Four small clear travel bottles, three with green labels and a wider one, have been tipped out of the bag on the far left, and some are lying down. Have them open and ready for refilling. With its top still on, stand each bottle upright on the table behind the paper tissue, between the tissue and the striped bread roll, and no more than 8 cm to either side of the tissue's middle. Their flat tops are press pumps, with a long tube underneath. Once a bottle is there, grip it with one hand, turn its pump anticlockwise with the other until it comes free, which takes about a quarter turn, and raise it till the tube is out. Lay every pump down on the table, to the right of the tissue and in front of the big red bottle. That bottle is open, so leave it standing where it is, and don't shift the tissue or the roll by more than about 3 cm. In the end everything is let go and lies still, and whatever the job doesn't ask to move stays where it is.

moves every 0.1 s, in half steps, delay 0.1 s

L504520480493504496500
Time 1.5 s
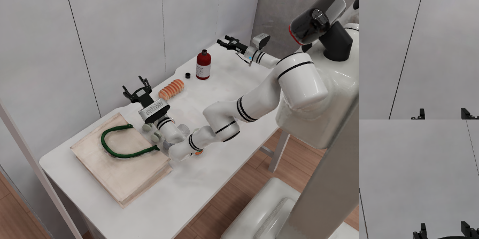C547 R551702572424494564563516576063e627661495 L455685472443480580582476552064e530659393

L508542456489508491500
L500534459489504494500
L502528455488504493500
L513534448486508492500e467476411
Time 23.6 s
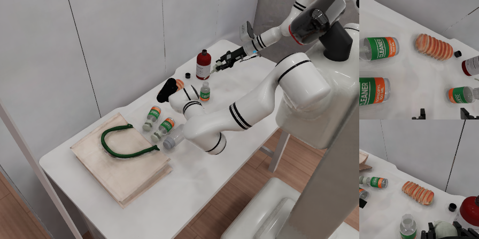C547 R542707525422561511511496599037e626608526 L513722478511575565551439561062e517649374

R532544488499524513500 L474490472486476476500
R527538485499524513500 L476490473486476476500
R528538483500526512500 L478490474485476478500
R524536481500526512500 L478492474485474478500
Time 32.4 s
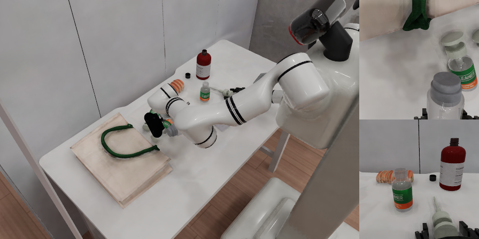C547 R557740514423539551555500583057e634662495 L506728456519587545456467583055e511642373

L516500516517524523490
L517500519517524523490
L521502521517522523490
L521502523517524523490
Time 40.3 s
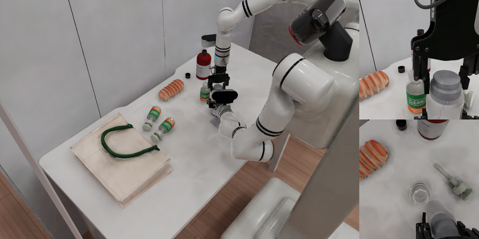C547 R541719498499600500598501520046e585608492 L542733499494542590600500506056e552669380

R503500499501500498487 L502498501500500500494
R504500497500484500487 L502498501500500500494
R504500497500466500494 L502498501500500500494
R503498499500460500494 L502498501500500500504
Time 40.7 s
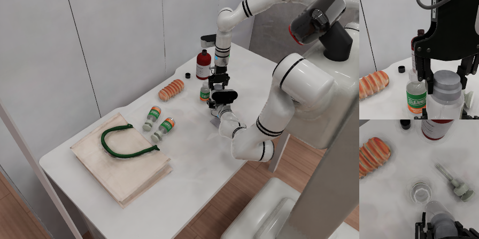C547 R541719498499600500596501528042e585608492 L542733499494543590600500507055e553669380

R503498499499462497494
R503498499499462497504
R504500497500462500500
R503500499500462500500
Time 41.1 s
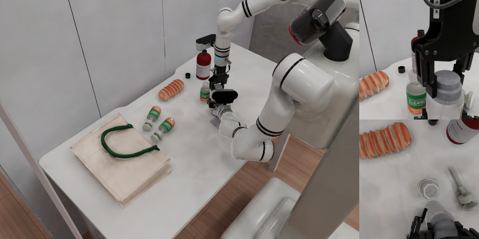C547 R541719498500600500585500553042e585608492 L542733499494543590600500507055e553669380

R503498499500462500500
R503500499499462497500
R503498499499460497500
R503500499500462500500
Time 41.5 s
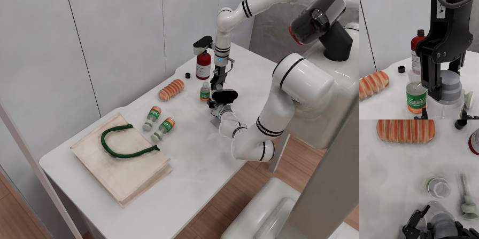C547 R541719498500600500563500578042e585609492 L542733499494543590600500507055e553669380

R503500499500462500500
R503498499500462500500
R503498499498462499500
R503498499498462499500
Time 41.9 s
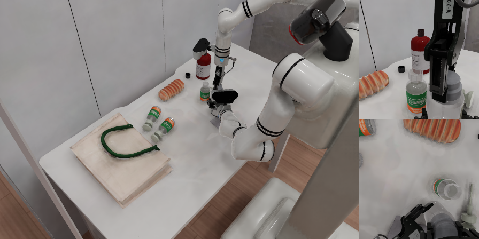C547 R541719498499600500541500591042e585609493 L542733499494543590600500507055e553669380

R503498499500464500500
R503498499500462500500
R502496501501460498500
R502494501501462498500
